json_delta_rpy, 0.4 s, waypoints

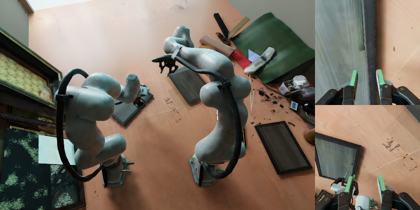R 578 -44 250, -21 27 -94, -39 -90 -18, 50. L 414 170 67, 0 0 -100, -65 -76 0, 39. Camera -187 40 1168, 48 -2 -88, -1 -100 2

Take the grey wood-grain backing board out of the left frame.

{"right": {"position": {"x": 20.5, "y": 3.0, "z": 0.1}, "rotation": {"roll": 2.2, "pitch": 3.3, "yaw": -5.6}}, "left": {"position": {"x": -7.7, "y": -7.7, "z": -20.3}, "rotation": {"roll": -0.1, "pitch": 0.0, "yaw": 1.3}, "grip": 0.42}}
